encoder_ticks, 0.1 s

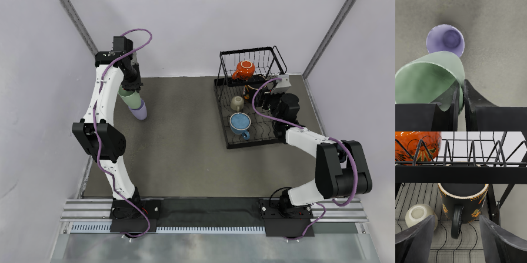R joints 6 87 41 39 -1 -1, 458 -253 187, 98 13 -12, 13 -99 0, 53. L joints -3 113 123 -69 -9 -9, 454 306 237, 51 12 -85, 16 -99 -5, 4. Camera -111 21 859, 49 3 -87, 0 -100 -3
2121,3038,2519,2497,2038,2039,53,2017,3336,3453,1265,1948,1949,4

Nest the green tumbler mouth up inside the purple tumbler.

2121,3038,2519,2495,2036,2040,52,2025,3338,3451,1238,1940,1969,0
